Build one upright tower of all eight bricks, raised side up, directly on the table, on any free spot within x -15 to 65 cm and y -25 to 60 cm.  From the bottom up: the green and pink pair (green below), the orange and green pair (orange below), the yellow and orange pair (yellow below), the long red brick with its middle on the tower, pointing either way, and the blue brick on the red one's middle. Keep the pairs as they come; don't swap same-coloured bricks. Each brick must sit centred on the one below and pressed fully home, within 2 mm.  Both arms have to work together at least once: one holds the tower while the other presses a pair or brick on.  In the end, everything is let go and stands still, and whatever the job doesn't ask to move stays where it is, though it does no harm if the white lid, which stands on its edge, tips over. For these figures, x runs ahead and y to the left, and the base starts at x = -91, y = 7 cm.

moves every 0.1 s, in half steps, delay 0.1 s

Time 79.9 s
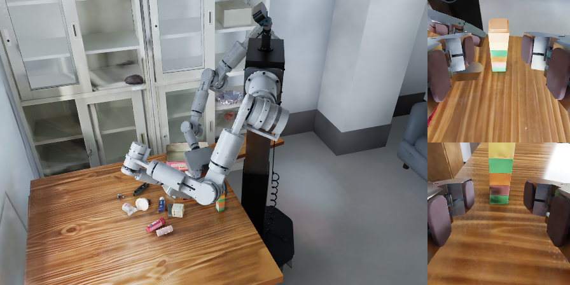C535 R504833616538538416409500459072e492743769 L497814602573557537544502410074e494758538 E500537

hold
R500500500500500500505
hold
hold
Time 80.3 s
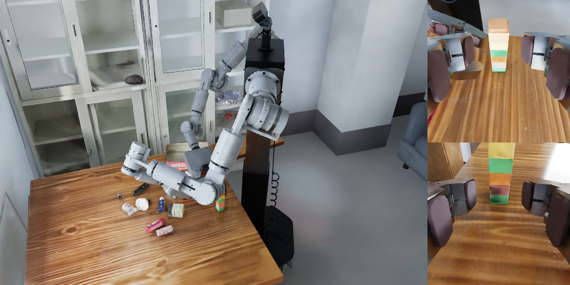C535 R504833616538538415409500459071e492743769 L497814602573557537544502410073e494758538 E500537

R500500498500500500507
hold
hold
R500500500500500500507
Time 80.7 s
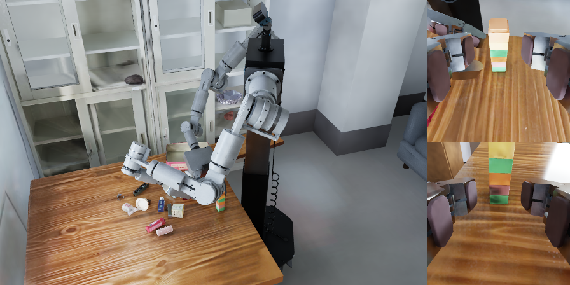C535 R504833616538538415409500459078e492743769 L497814602573557537544502410073e494758538 E500537

hold
hold
R500500500500500500507
hold
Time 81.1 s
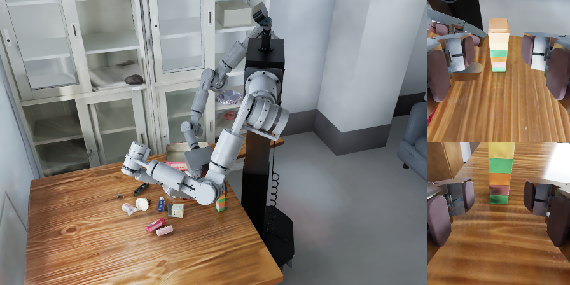C535 R504833616538538415409500459075e492743769 L497814602573557537544502410073e494758538 E500537

hold
R498500500500500500506
hold
hold
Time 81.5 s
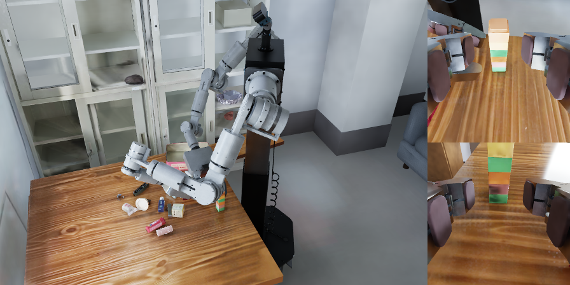C535 R503834617538538416409500459069e492743769 L497814602573557537544502410073e494758538 E500537

R500500500500500500506
hold
hold
hold
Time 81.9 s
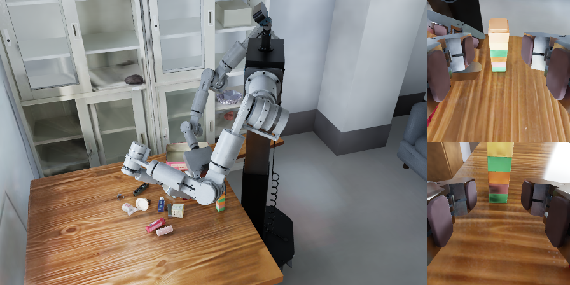C535 R503834617538538416409500459075e492743769 L497814602573557537544502410073e494758538 E500537

hold
hold
hold
R502500500500500498505
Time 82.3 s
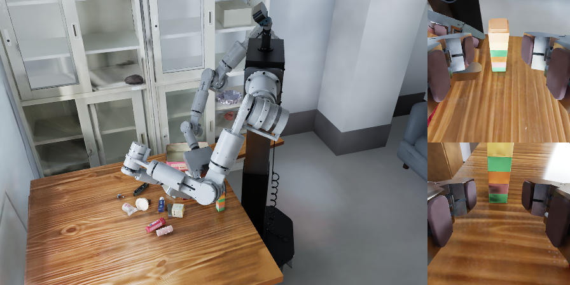C535 R503834617538538416409500459078e492743768 L497814602573557537544502410073e494758538 E500537

hold
hold
R500500500500500502507
hold
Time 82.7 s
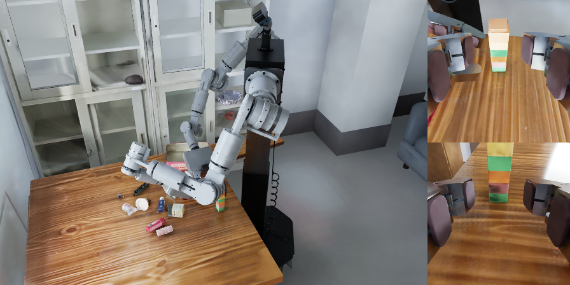C535 R503834617538538415409500459076e493743768 L497814602573557537544502410073e494758538 E500537

hold
R498500500500500500506
hold
hold
